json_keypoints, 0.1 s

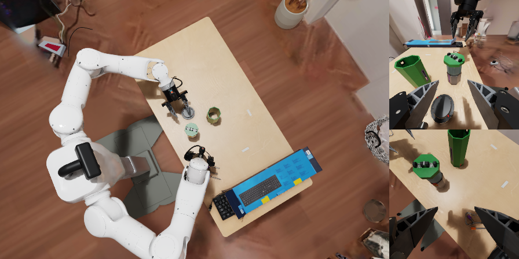R 432 -141 157, 23 27 -94, 77 -64 0, 80. L 445 106 136, 8 -86 -50, -100 -9 -1, 60. Camera 388 -162 1407, 6 12 -99, 90 -43 0
{"right": {"points": [405.0, -172.4, 269.9, 393.8, -108.6, 157.3, 470.3, -172.6, 157.5]}, "left": {"points": [435.6, 209.8, 195.7, 405.6, 102.6, 135.5, 485.4, 109.9, 136.2]}}

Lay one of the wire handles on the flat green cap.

{"right": {"points": [400.0, -203.8, 250.5, 388.1, -139.5, 138.2, 464.2, -203.8, 137.5]}, "left": {"points": [435.7, 209.9, 195.6, 405.8, 102.7, 135.4, 485.1, 109.9, 136.1]}}
